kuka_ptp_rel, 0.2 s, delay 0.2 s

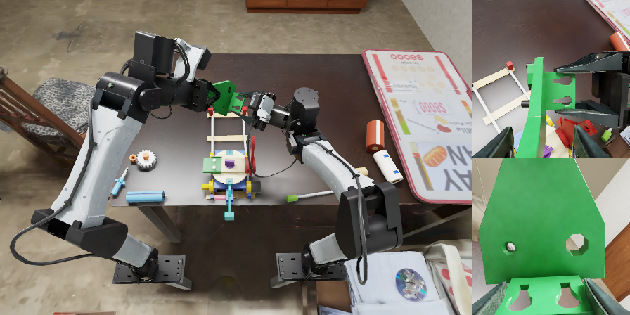R joints 13 87 59 26 -52 -38, 388 -27 322, 42 91 -1, 73 -33 59, 52. L joints -22 90 115 -63 17 -3, 353 51 399, 58 -56 -59, -55 -80 22, 42. Camera -98 -2 843, 51 -2 -86, -2 -100 2

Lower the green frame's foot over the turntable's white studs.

R: GRIP(11.2)
L: PTP_REL {A1 0.00, A2 -0.25, A3 -0.35, A4 0.15, A5 -0.01, A6 0.00}
